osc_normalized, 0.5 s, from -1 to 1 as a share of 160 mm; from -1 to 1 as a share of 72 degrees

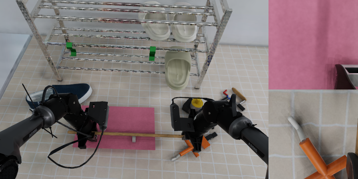R 318 -148 62, 7 20 -98, 99 7 9, 9. L 293 181 58, -2 -23 -97, -100 -4 3, 22. Camera 10 11 764, 58 5 -81, 8 -100 0

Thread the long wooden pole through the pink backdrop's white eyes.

[0.024, 0.088, 0.000, -0.004, -0.004, 0.005, 1.00, 0.022, -0.067, -0.001, -0.003, 0.002, 0.007, 1.00]
